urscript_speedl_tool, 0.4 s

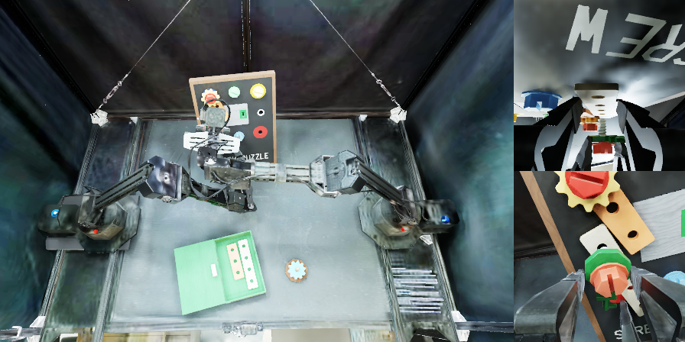R -131 733 510, -10 44 89, 98 20 1, 39. L -105 821 513, -31 -40 87, -95 22 -23, 30. Camera 962, 0 90 44, 100 0 0

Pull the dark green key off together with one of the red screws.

speedl(in_tool([0.001, -0.001, -0.025, 0.00, 0.01, 0.00]), a=5) # right
rq_move(253) # right
speedl(in_tool([0.000, 0.000, 0.000, 0.00, 0.00, 0.00]), a=5) # left
rq_move(255) # left
